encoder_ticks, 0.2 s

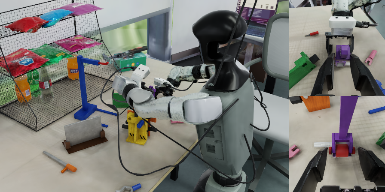R joints -51 -56 53 42 41 -13 68, 317 -154 29, 17 77 -62, 98 -20 1, 56. L joints -85 13 -56 57 -37 7 -68, 323 -114 119, -16 -84 -51, -98 19 0, 24. Camera -261 819 710, 48 -73 -49, -84 -55 0
1465,1413,2649,2526,2514,1903,2826,56,1084,2201,1408,2695,1625,2125,1277,24

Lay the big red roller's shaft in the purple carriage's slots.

1465,1413,2649,2526,2514,1903,2826,58,1084,2201,1407,2695,1625,2125,1277,0
